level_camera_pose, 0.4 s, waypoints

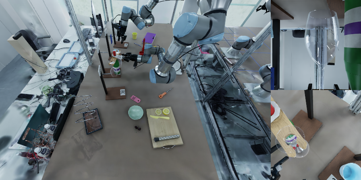R -149 707 1177, -25 95 -18, -64 -2 77, 56. L -128 803 1052, -98 0 21, -21 0 -98, 39. Camera 996, 2 80 59, 100 -2 0
R463677544475595482436498577056 L468701513402500521479500402039

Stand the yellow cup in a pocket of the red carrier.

R464678548475595483436497577056 L468701513402500521479500402040
